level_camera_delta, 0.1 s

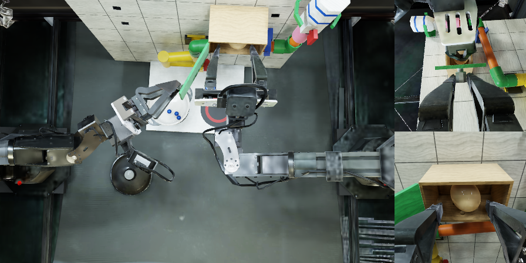R 66 611 211, 2 1 100, 100 0 -2, 55. L -49 604 140, 86 0 50, 0 100 0, 14. Camera 949, -1 100 9, 100 1 0

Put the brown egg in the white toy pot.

R504495513500500500501 L497500506499498499493
